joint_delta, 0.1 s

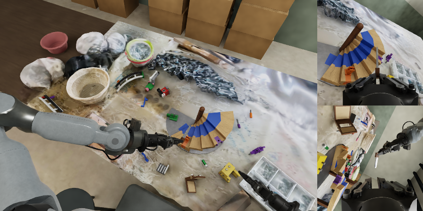R joints 25 4 -94 88 -70 22 68, 416 -251 203, 32 95 -5, -43 19 88, 16. L joints 141 29 -90 -128 -130 -2 -19, 439 5 197, 54 -68 -50, -31 -71 63, 9. Camera 135 -39 949, 47 23 -85, 44 -90 0

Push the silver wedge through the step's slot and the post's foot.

R516441506477433532503501 L495590501479468470331491
